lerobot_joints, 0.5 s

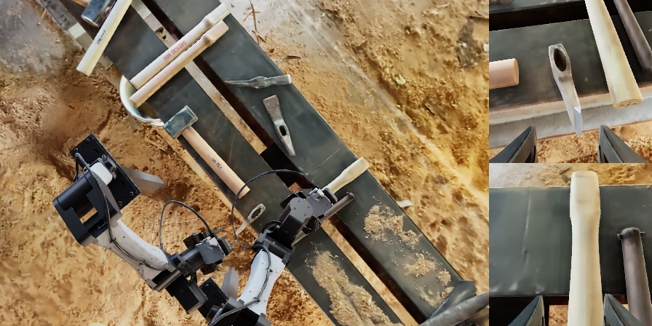R joints 18 93 37 13 13 12, 386 -162 62, 75 1 -66, 2 -100 0, 39. L joints -90 106 60 -33 -55 -75, 139 -89 81, 82 -11 -56, -14 -99 -1, 42. Camera 234 -55 1362, 5 6 -100, 77 -64 0
{"right_j1.pos": 18.1, "right_j2.pos": 92.7, "right_j3.pos": 37.1, "right_j4.pos": 12.6, "right_j5.pos": 12.9, "right_j6.pos": 11.8, "right_grip.pos": 40, "left_j1.pos": -89.9, "left_j2.pos": 105.8, "left_j3.pos": 60.1, "left_j4.pos": -32.9, "left_j5.pos": -54.7, "left_j6.pos": -75.2, "left_grip.pos": 43}

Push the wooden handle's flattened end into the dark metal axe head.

{"right_j1.pos": 17.7, "right_j2.pos": 92.1, "right_j3.pos": 37.4, "right_j4.pos": 13.4, "right_j5.pos": 15.0, "right_j6.pos": 12.6, "right_grip.pos": 39, "left_j1.pos": -89.9, "left_j2.pos": 105.8, "left_j3.pos": 60.1, "left_j4.pos": -32.9, "left_j5.pos": -54.7, "left_j6.pos": -75.2, "left_grip.pos": 43}
